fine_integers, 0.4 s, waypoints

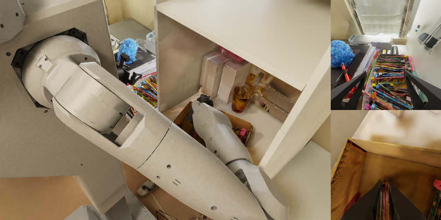R 472 -147 232, 34 30 -89, 47 -87 -12, 19. L 439 257 316, 93 2 -38, 1 -100 -3, 89. Camera -124 -527 1053, 48 48 -73, 70 -71 0
47241,-14672,23209,-27781,-6622,-6003,1858,43873,25684,31602,-25824,154,-17318,8912

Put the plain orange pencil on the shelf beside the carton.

48043,-15049,22954,-27777,-6628,-6290,2029,43874,25684,31602,-25824,154,-17318,8912
